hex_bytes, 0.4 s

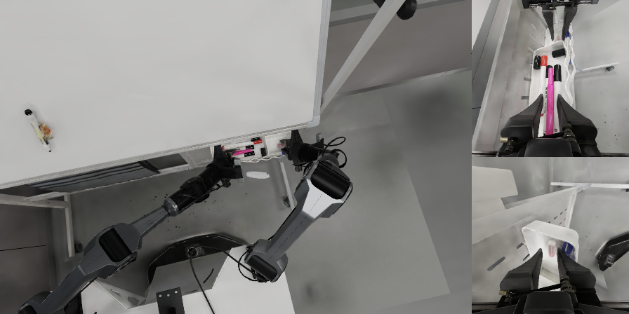R 163 1027 273, -44 79 42, 17 54 -82, 25. L -23 980 224, 46 66 60, 17 59 -79, 23. Camera 831, -1 98 22, 100 1 0

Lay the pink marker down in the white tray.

79487C6207FC807801BC484189765882A8037D0C24
